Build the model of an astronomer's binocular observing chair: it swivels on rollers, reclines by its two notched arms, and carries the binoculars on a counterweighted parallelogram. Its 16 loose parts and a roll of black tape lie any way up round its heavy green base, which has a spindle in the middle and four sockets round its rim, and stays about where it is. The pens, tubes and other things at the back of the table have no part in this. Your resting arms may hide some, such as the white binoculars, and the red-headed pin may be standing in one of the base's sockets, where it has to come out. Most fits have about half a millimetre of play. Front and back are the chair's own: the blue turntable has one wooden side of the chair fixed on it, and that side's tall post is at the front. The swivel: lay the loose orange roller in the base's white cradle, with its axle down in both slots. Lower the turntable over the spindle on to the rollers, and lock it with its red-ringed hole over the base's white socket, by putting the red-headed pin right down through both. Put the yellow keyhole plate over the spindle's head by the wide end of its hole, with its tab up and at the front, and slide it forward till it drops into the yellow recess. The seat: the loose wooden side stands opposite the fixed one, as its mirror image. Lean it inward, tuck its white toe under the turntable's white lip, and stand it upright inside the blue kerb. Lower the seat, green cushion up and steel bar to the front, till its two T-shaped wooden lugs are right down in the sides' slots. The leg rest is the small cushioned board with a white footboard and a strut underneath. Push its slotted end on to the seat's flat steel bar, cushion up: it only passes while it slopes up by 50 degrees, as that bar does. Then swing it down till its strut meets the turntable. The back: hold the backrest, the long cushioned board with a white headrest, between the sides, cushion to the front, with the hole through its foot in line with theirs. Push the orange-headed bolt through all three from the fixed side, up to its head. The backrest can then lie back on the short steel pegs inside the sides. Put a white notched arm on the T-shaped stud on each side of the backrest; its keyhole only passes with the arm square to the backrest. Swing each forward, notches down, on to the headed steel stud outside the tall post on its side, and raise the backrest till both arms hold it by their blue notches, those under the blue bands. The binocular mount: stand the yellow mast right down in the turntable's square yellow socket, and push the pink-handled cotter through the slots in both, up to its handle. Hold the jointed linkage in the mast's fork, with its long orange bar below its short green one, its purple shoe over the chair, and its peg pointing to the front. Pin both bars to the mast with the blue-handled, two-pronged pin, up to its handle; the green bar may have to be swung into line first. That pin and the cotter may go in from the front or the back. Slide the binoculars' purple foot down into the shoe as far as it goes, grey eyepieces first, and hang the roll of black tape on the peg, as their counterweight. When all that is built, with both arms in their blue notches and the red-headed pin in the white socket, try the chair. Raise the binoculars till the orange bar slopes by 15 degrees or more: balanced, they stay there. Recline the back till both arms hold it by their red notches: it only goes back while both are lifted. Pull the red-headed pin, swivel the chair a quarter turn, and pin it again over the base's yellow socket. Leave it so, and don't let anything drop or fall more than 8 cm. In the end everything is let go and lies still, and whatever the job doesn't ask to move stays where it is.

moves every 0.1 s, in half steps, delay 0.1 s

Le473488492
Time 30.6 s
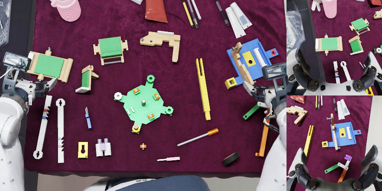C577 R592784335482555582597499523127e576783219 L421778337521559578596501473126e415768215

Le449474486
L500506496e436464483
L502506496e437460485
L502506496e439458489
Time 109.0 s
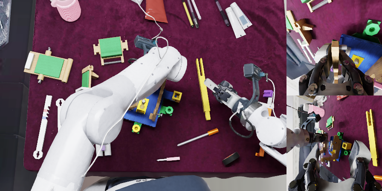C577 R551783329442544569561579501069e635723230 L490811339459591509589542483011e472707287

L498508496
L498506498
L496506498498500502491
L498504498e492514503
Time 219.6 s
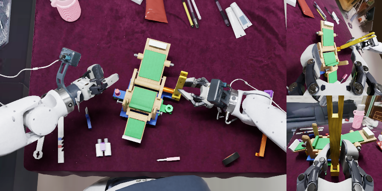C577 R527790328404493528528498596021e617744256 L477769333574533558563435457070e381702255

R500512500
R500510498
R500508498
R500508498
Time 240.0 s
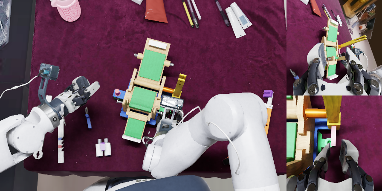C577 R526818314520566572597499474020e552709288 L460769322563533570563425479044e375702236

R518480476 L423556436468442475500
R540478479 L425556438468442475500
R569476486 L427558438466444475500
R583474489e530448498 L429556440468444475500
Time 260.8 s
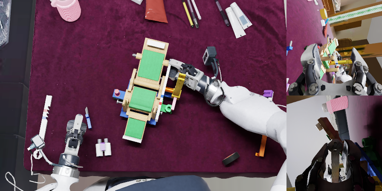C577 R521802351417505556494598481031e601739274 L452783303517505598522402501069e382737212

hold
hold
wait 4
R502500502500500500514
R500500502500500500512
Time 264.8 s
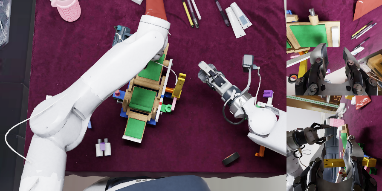C577 R544780343437515577526596503042e627717254 L511785362509594532525467591033e449730287

L500516506
L499530510
L496528506
L500526504e503478508
L502526506e503472510
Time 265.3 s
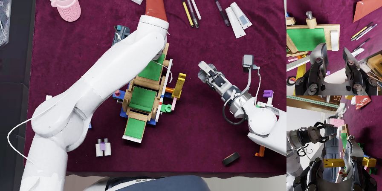C577 R544780343437515577526596503042e627717254 L512790363511595531525467591033e450729287

L491522513
L493518509
L502512504
L502512504e506482505
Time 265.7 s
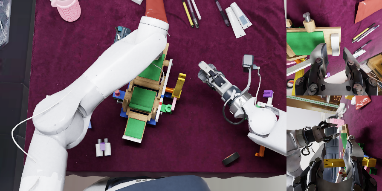C577 R544780343437515577526596503042e627717254 L511793365509594532525467591033e451726288

L500512504e507478507
L495510508
L496510506
L500508502
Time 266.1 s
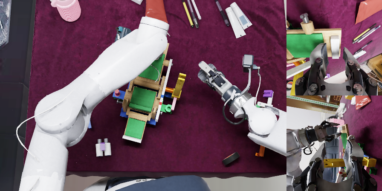C577 R544780343437515577526596503042e627717254 L511796366509594531525467591033e452724289

L500504500500498500467
L500504500500498500467e502490502
L502504500500500500480e502490502
L500502500500500502484
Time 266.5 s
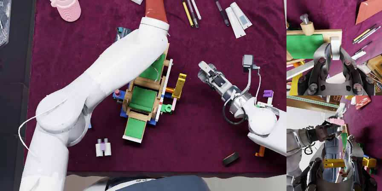C577 R544780343437515577526596503042e627717254 L511796366509594531525467591018e452724289

L500500500500500502484
L500500500500500500484
hold
hold
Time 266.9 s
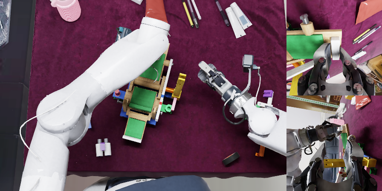C577 R544780343437515577526596503042e627717254 L511796366509594532525467591018e452723289

hold
hold
L498486494512500497490
L497472486526500494490
L496466478531502491490
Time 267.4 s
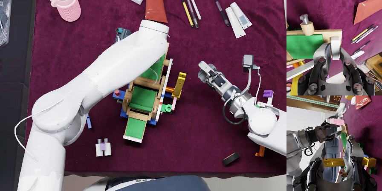C577 R544780343437515577526596503042e627717254 L511795365509592537524462589018e448724289

L498466476531504491490
L498468474529502492490
L496470474529502492490
L496470470529502492490e445502486
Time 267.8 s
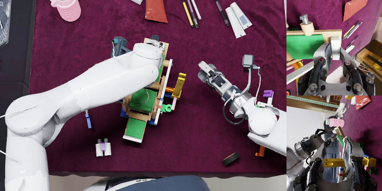C577 R544780343437515577526596502042e627717254 L510788361516579559521439577018e431727287

L494472470529502492490e449502486
L495474468529502492490
L493476466529502492490
L493478464529502492490
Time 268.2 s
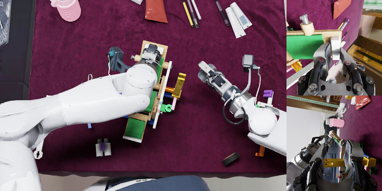C577 R544780343437515577526596502042e627717254 L508783356520566573517425564018e423728284

L493480464529502492490
L493484462529500492490
L493486464527500492490
L496492476516502495490
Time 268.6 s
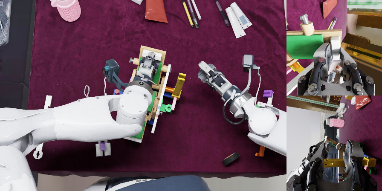C577 R544780343437515577526596502042e627717254 L506778348523545586512411543018e417732280

L496496480514502497490
L496494480516500497490
L496496480514500497490
L497496482512500497490
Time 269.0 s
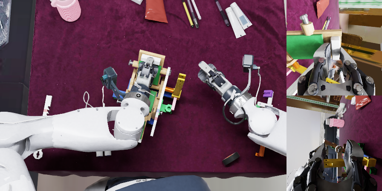C577 R544780343437515577526596502042e627717254 L506777345525535590510406534018e415734278

L497498488508500497490
L500500494
hold
L500502504496500500490
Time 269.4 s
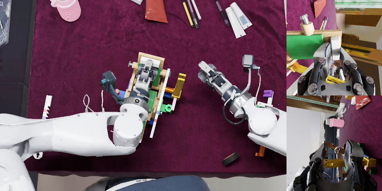C577 R544780343437515577526596502042e627717254 L505777344525532591508405531018e414734278

L503502508492500503490
L503502510490500503490
L503502510490500503490
L502502506
